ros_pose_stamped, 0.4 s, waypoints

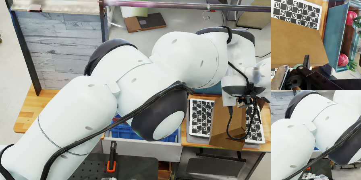R 586 -525 275, 53 11 -84, 82 18 54, 84. Camera -185 -266 1120, 64 9 -76, 13 -99 0
pose: {position: {x: 0.5860, y: -0.5253, z: 0.2754}, orientation: {x: 0.604, y: 0.745, z: 0.219, w: 0.179}}
gripper: {position: 0.0839}

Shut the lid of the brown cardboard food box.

pose: {position: {x: 0.6016, y: -0.5268, z: 0.2269}, orientation: {x: 0.604, y: 0.745, z: 0.220, w: 0.179}}
